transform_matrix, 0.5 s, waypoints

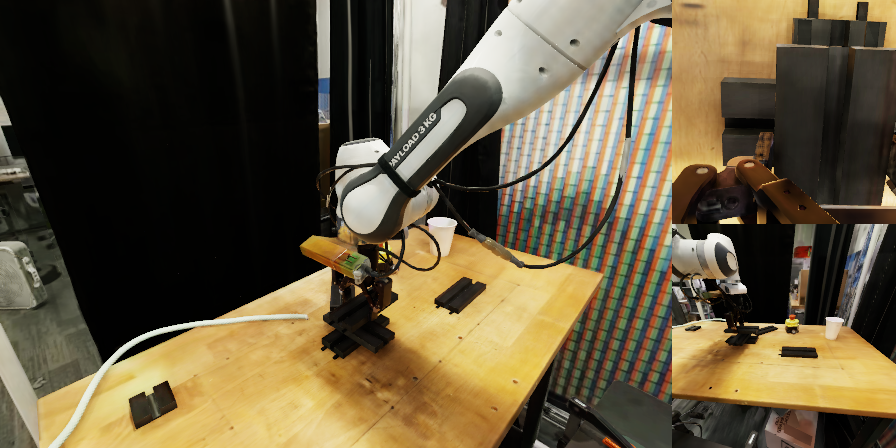R 549 133 71, 3 0 -100, 98 18 3, 64. Camera 87 483 477, 79 -51 -35, -56 -83 -4
matrix: -0.179 0.983 0.030 0.549 0.984 0.179 -0.004 0.133 -0.009 0.029 -1.000 0.071; gripper: 0.064

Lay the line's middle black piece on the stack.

matrix: -0.179 0.984 0.001 0.557 0.984 0.179 -0.004 0.146 -0.004 0.001 -1.000 0.045; gripper: 0.024
